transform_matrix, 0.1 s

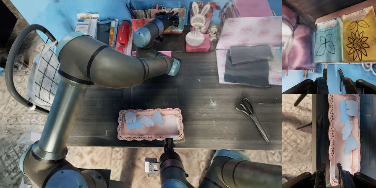R 177 -22 68, 60 5 -80, 80 0 60, 23. L 840 -65 144, 81 -50 -31, 53 85 0, 22. Camera 17 -2 863, 44 11 -89, 5 -99 -10
right matrix: -0.033 0.798 0.602 0.177 0.999 0.000 0.054 -0.022 0.043 0.603 -0.797 0.068; gripper: 0.023
left matrix: -0.263 0.529 0.807 0.840 0.164 0.848 -0.503 -0.065 -0.951 0.000 -0.310 0.144; gripper: 0.022

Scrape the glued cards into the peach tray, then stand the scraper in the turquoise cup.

right gripper: 0.022
left matrix: -0.260 0.529 0.808 0.837 0.161 0.848 -0.504 -0.063 -0.952 0.000 -0.306 0.158
